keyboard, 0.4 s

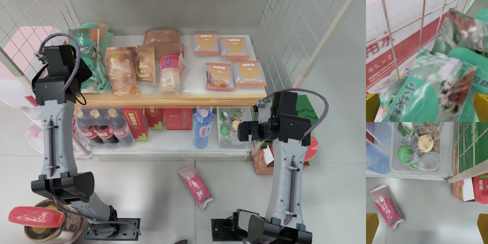R 256 625 370, -1 88 47, 100 0 2, 93. L -407 499 528, -51 50 70, 76 -11 63, 89. Camera 1048, -1 83 55, 100 1 0

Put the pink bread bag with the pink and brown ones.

L> d28 r22 s37 k1
